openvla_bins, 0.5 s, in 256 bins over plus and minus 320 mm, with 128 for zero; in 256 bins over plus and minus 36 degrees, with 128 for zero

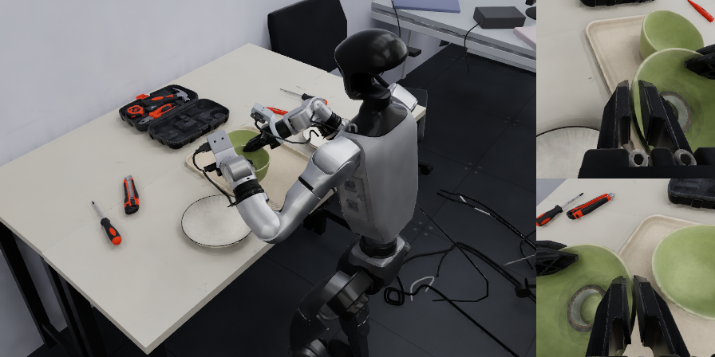R -56 -81 1402, -84 42 35, 16 -44 89, 9. L -111 -39 1352, -21 -9 97, 90 -40 16, 9. Camera 918, 0 -78 -63

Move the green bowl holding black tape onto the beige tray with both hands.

157 129 145 129 154 150 0 154 126 149 128 154 149 0
